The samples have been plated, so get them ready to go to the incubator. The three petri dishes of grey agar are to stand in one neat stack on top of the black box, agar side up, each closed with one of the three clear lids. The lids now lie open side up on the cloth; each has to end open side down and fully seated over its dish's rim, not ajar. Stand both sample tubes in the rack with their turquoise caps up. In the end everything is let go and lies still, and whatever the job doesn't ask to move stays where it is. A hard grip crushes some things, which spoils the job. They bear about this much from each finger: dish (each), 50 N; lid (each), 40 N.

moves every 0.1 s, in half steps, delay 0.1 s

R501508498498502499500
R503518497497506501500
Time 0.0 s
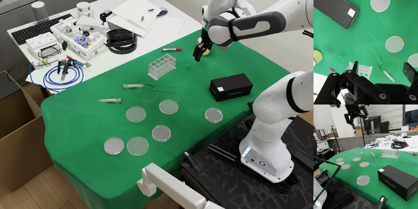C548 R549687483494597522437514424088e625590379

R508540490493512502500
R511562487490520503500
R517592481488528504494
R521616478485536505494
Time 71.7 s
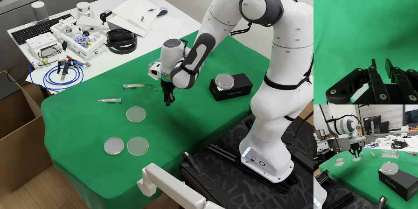C548 R507750467499600501531501405025e576598435

R370550459497462497500
R385546466498464495500
R411540477499470496500
R431532484499476496500
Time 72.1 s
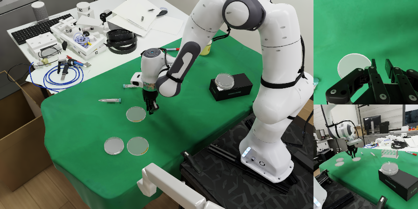C548 R491756460498600500546501411025e567605439

R454524492499482496500
R467516497499484496500
R482508502500488494500
R492504506500490494500
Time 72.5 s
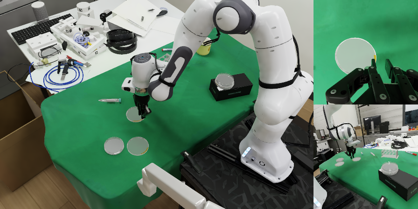C548 R482760458498600500552501415025e561610441

R500500506501492496500
R502498505501494496500
R505498504501494496500
R505496504501494496500
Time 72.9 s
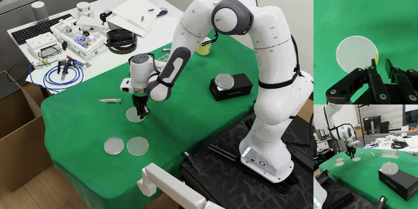C548 R481760458498600500553501415025e560611441

R504496501499494496500
R504496501
hold
hold
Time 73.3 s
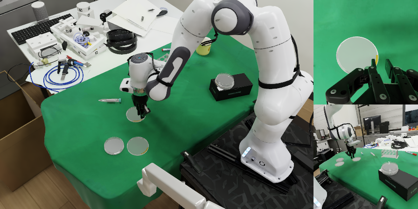C548 R482760459500600500555500417025e560611441

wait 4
R499500497
R501504498
R501512498
R499520497
R498528499
R496536499
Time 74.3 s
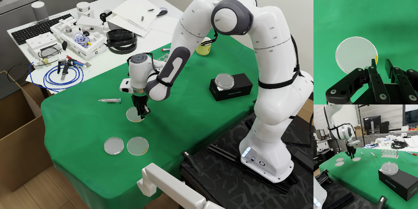C548 R482761458501600500556499417025e560612441

R493540502
R490542503
R490538505
R487532506502502505500
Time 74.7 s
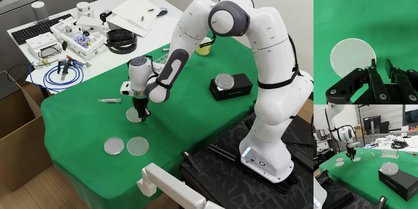C548 R483765457502600498556497417025e558614442

R487524506504502506500
R488516509504502506500
R489512507504502506500
R489510507504502506500
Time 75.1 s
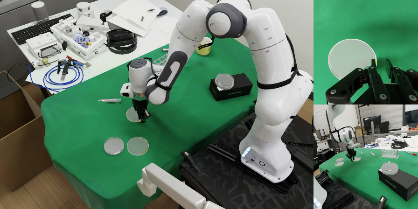C548 R483767457502600498556497417025e557615443

R489510507504502506500
R492510504
R496508501
R497504501
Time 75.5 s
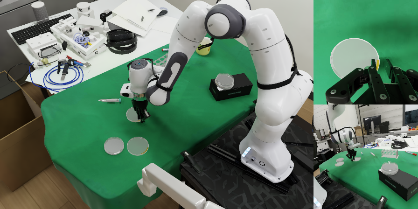C548 R482768458500600500556500417025e556616443

hold
hold
hold
hold
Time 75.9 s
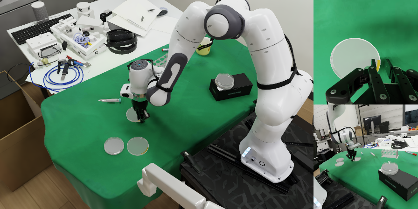C548 R481768458500600500555500417025e556616443

hold
hold
R503498499500500500476
R503498499500500500476
R503498499500500500479
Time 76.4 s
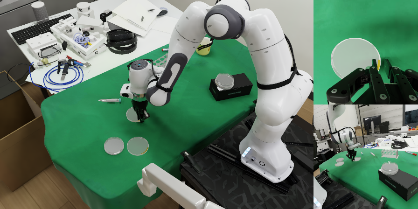C548 R481768458500600500555500417016e556616443

R503498499500500500489
hold
hold
hold
